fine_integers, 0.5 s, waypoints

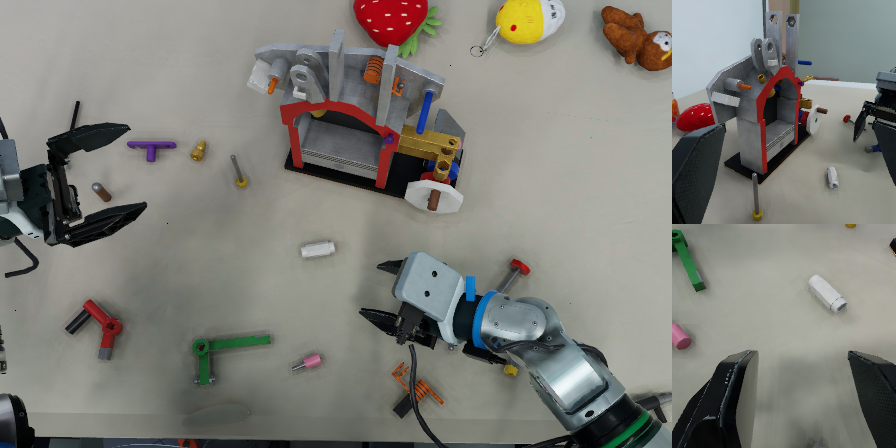R 239 -89 48, 36 78 -52, 92 -38 6, 53. L 324 157 181, 33 -94 11, -94 -33 1, 82. Camera 80 -42 663, 36 0 -93, 0 -100 0
23869,-8877,4833,-19553,-13489,-11436,5254,32377,15699,18076,13538,-9535,15090,8200

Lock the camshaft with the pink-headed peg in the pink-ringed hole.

20401,-7084,4296,-14466,-18043,-7689,5204,32377,15689,18069,13538,-9534,15070,8200
